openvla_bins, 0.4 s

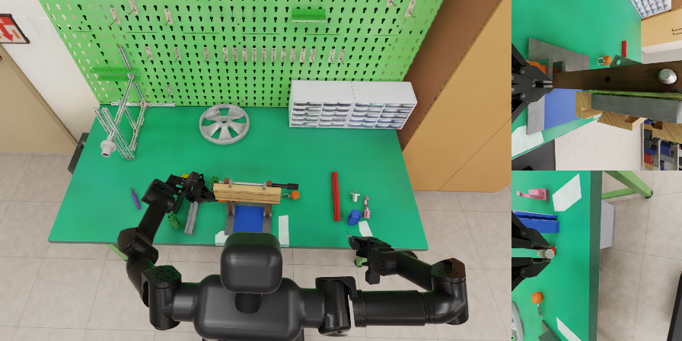R 423 304 1374, -20 -4 98, -98 3 -20, 12. L -182 131 1447, 87 32 38, -7 84 -54, 0. Camera 1428, 0 -54 -84

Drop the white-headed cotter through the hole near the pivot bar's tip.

73 121 91 94 124 172 1 128 128 128 128 128 128 0
